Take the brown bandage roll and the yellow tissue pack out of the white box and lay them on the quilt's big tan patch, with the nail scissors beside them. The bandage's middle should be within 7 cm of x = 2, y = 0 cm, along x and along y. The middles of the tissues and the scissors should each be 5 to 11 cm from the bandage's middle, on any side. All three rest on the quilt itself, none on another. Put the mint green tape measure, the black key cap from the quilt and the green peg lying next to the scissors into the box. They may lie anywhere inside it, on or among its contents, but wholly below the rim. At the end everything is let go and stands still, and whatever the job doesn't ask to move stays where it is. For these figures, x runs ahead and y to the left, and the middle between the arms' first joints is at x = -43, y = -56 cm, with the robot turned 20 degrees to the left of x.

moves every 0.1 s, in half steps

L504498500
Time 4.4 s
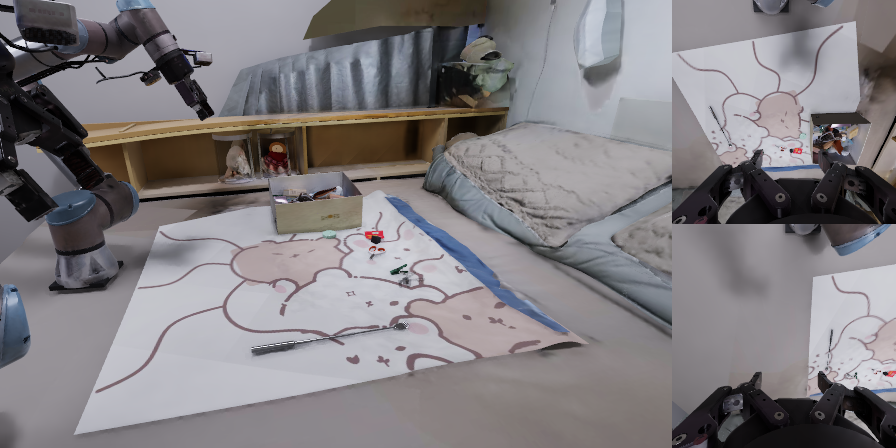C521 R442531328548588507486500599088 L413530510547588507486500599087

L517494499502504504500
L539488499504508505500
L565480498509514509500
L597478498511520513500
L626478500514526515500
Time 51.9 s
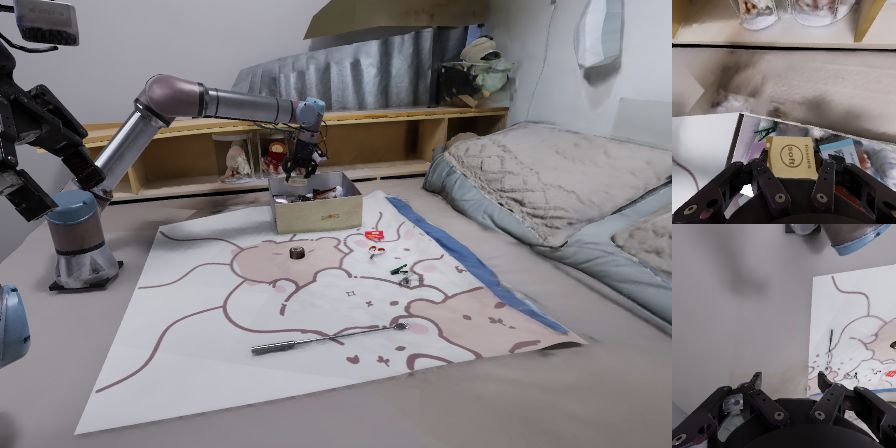C521 R442531328548588507486500599088 L457600610472596508585520548069

L506456490
L505468493
L505478496
L504484498
L504488498
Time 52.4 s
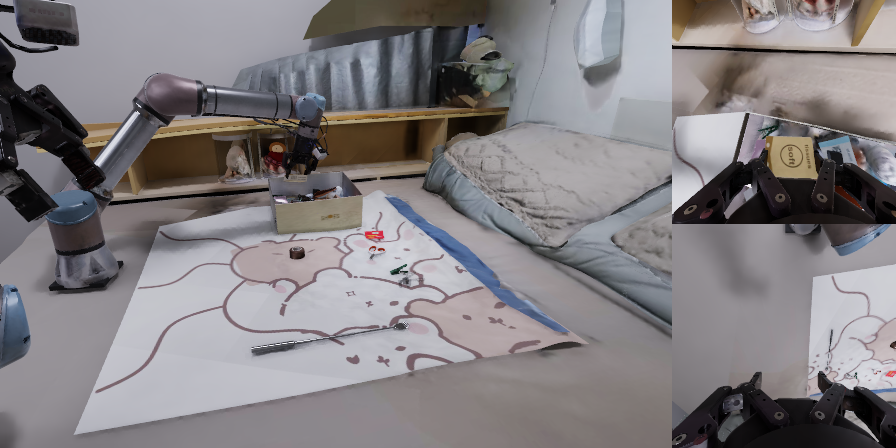C521 R442531328548588507486500599088 L457597609472596508585520548069

L502490499
L502490499
L502494499
L502496499
hold
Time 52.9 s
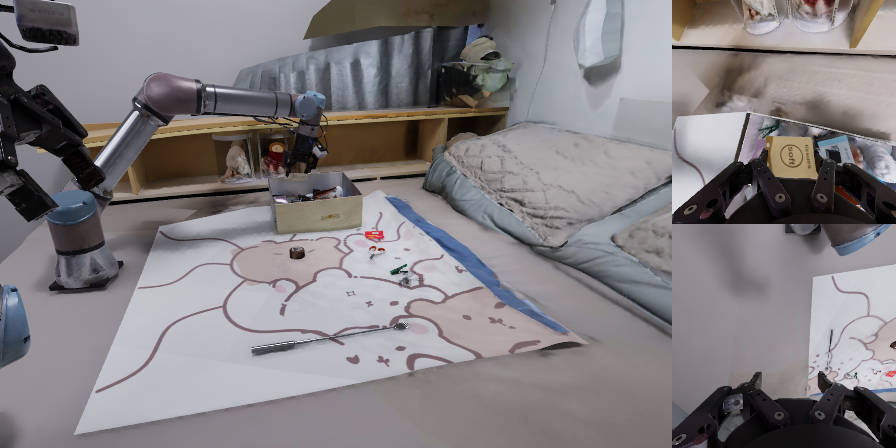C521 R442531328548588507486500599088 L457595609473596509585520548069

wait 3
L506502488502502499490
L519500456506508499490
L537496407512514501490
L554494348520524499490
L561492294526530499490
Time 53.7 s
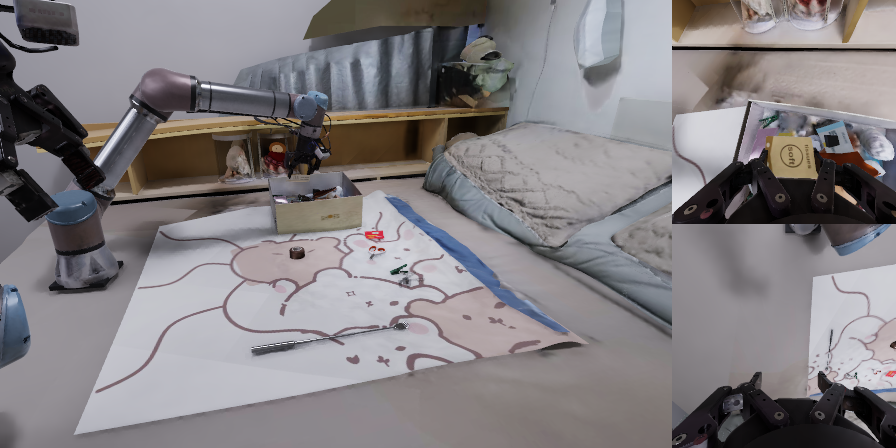C521 R442531328548588507486500599088 L461595599474595514588518544069

L558494251531538496490
L540496297525530497490
L527498283528532493490
L509502278527534492490
L493506268530536488490
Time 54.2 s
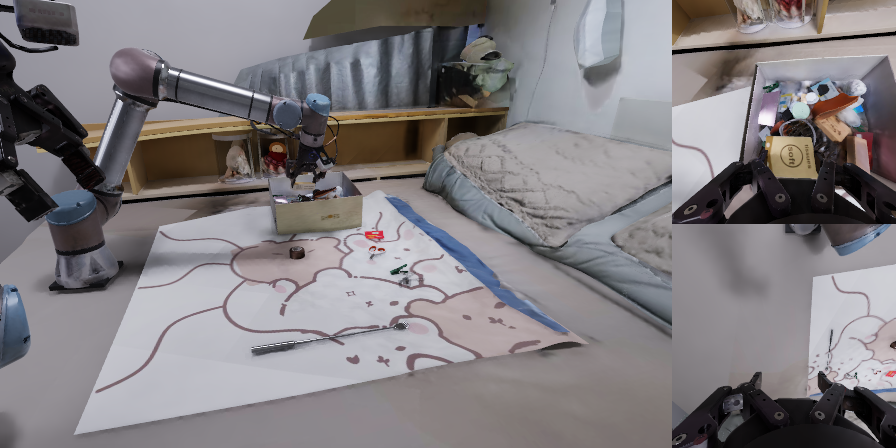C521 R442531328548588507486500599088 L468594565480593532595510530069

L480508277529536486490
L470510308524532486490
L470510355519526489490
L476508407512518492490
L484506448506510495490
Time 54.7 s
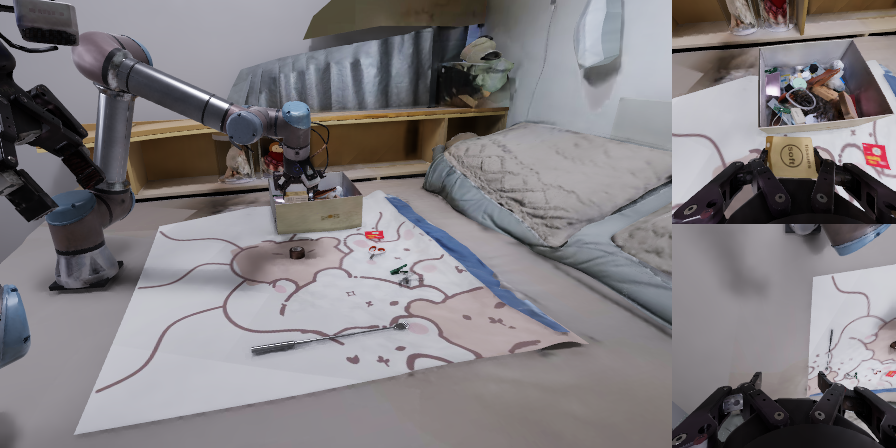C521 R442531328548588507486500599088 L465595539492589545599501516069

L492504473504506498490
L495502489
L497502495
hold
hold
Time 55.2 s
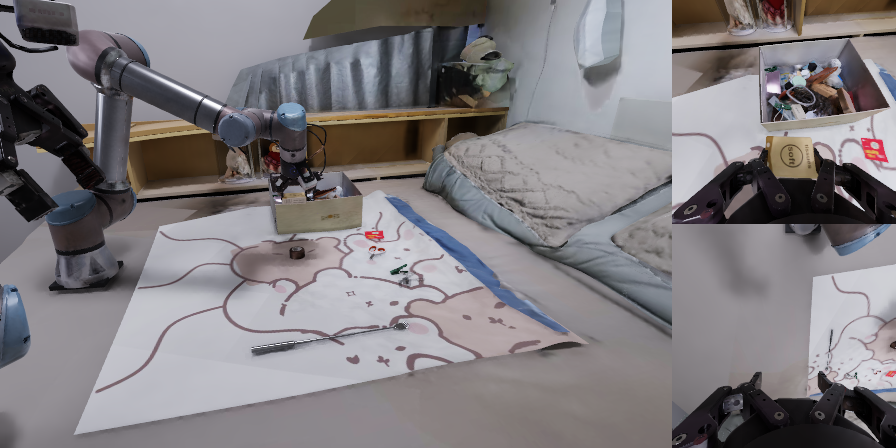C521 R442531328548588507486500599088 L464595536493589546599500514069

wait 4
L501512497
L502522495
L500534491
L501544488
L500548487
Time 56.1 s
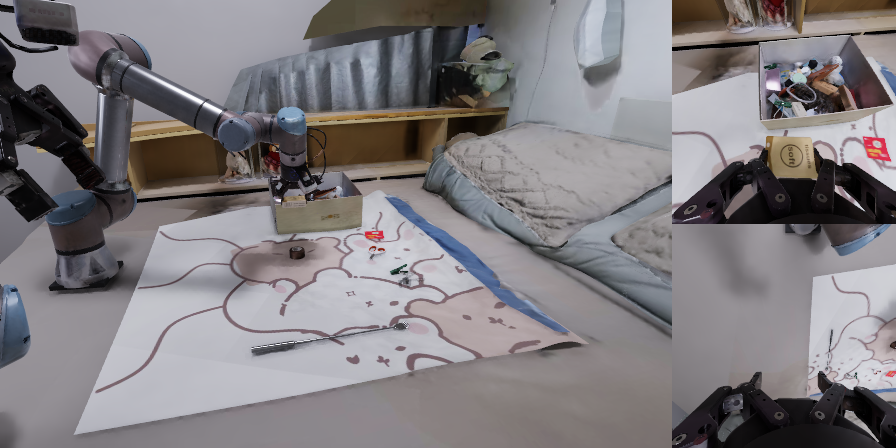C521 R442531328548588507486500599088 L464598536493588546599500514069

L500550487
L502550486
L502550486
L501550488
L501552488
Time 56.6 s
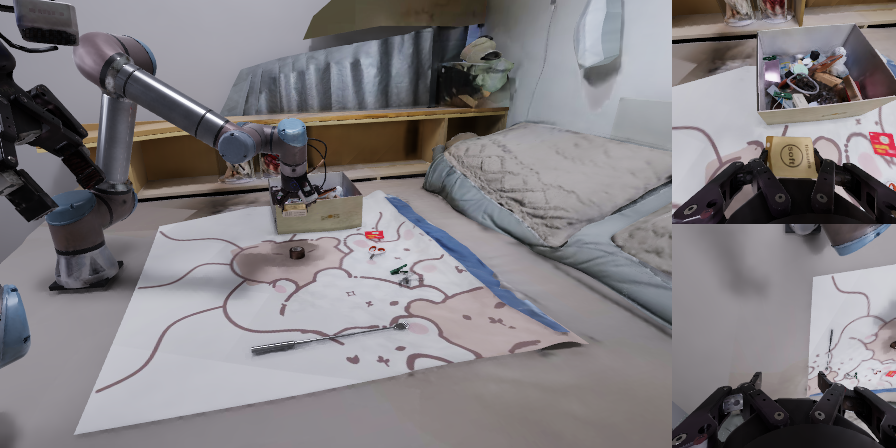C521 R442531328548588507486500599088 L464605534493588546599500514069

L500552491
L500552491
L500552491
L500552491
L500552491
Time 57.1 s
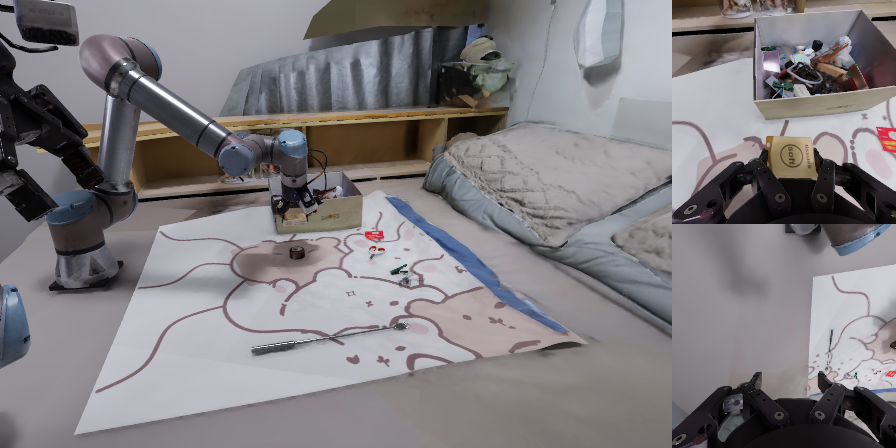C521 R442531328548588507486500599088 L465613533493588546599500514069

L500552491
L501552493
L499552494
L500552496
L500552496
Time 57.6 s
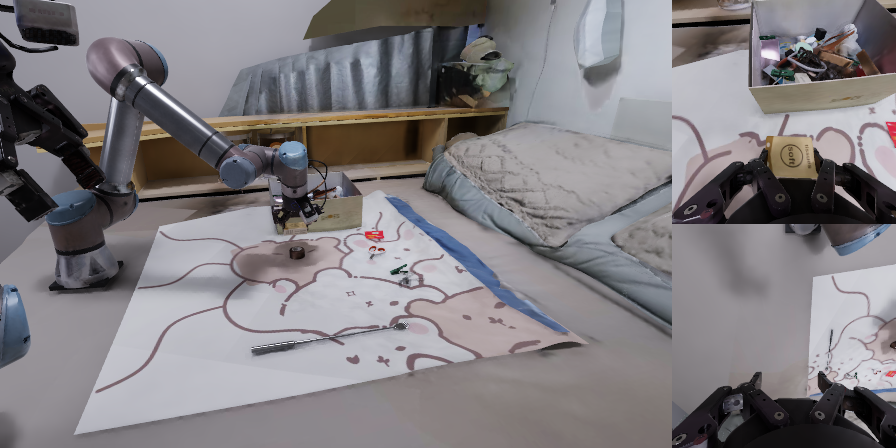C521 R442531328548588507486500599088 L465619532493588546599500514069

L500552496
L500554496
L498554496
L499548498
L499540498
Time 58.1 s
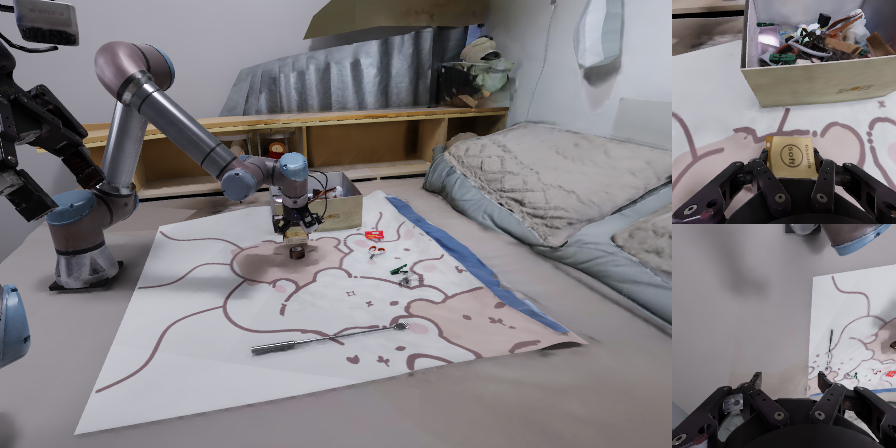C521 R442531328548588507486500599088 L465627531493588546599500514069

L499534498
L499526498
L499520498
L499516498500500500516
L499510498500500500516
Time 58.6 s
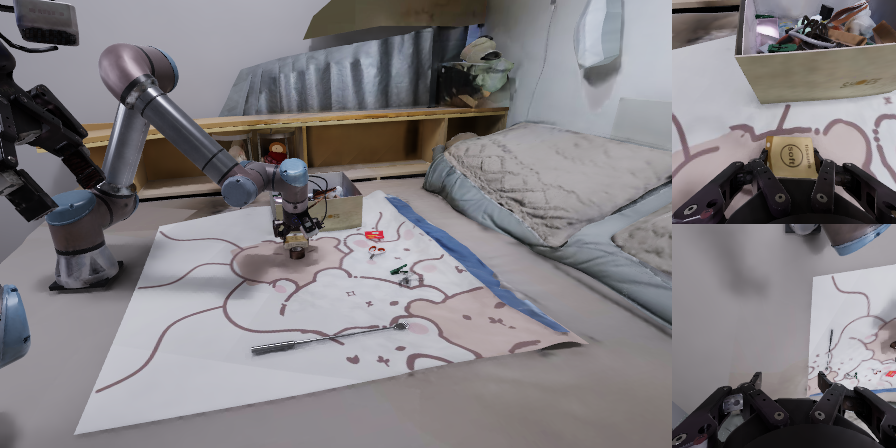C521 R442531328548588507486500599088 L465631531493588546599500514069

L499508498500500500516
L500506500500500500516
L499494494500500500512
L501482488
L501470484
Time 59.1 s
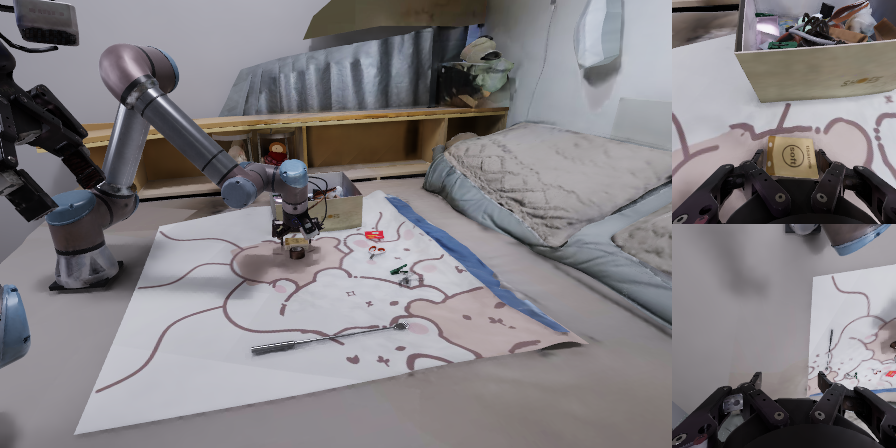C521 R442531328548588507486500599088 L465631531493588546599500514085

L502460481
L505454478
L505452478
L507452477
L505452478
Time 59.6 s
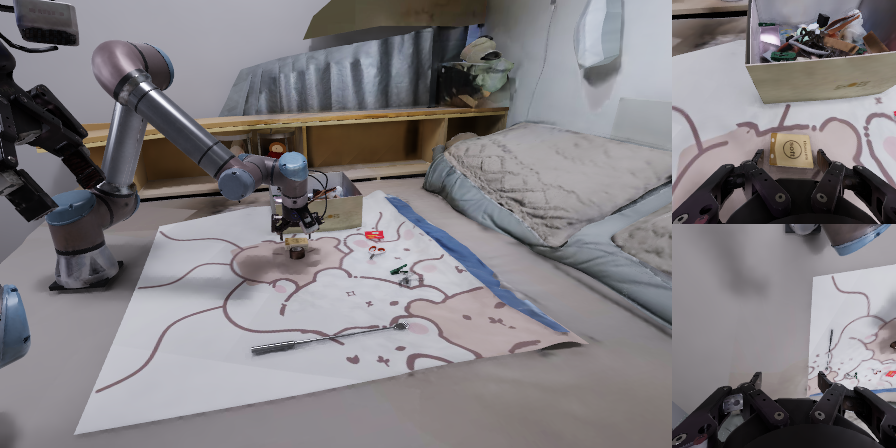C521 R442531328548588507486500599088 L465625527493588546599500514084

L506458480
L505464482
L503474488
L503482492
L502488495
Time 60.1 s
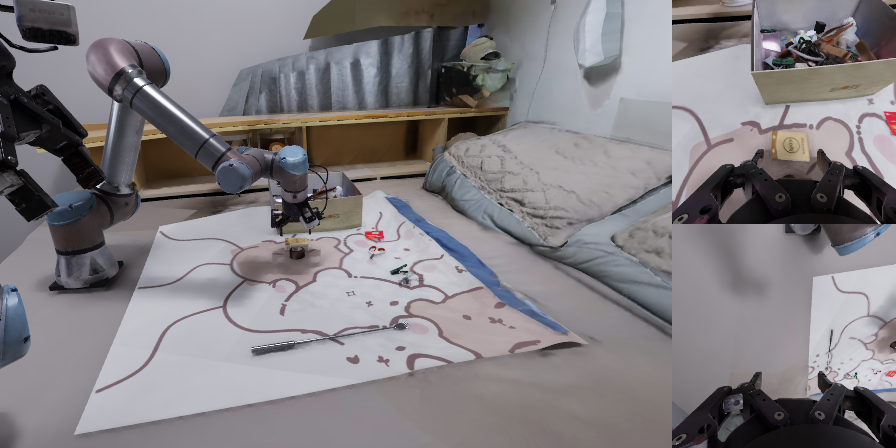C521 R442531328548588507486500599088 L465621525493588546599500514084

L501492497
L501494497
L502494499
L502494499
L502496499
hold
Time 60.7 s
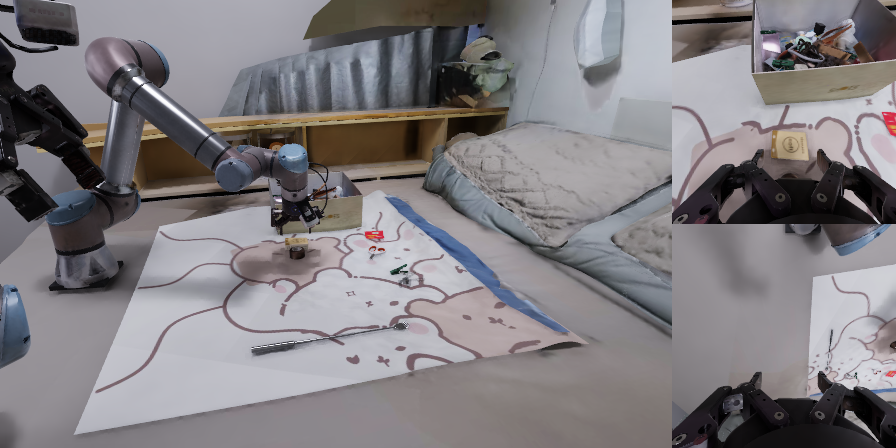C521 R442531328548588507486500599088 L465620525493588546599500514084

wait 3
L506502499498500501500
L527502496495504503500
L557502490487508506500
L591504487482516509500
L627506484475522512500
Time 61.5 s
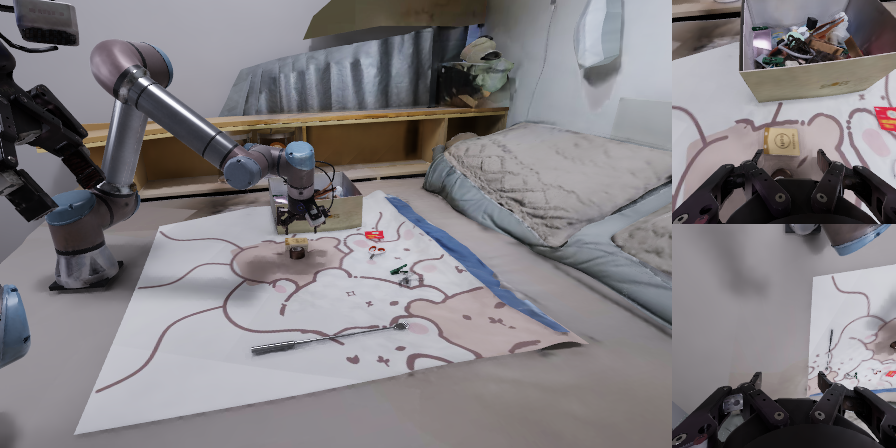C521 R442531328548588507486500599088 L472619524493590542599502511084

L658506482468528513500
L681508484464534513500
L693510487459538511500
L701510493458542509500
L697512499456546505500
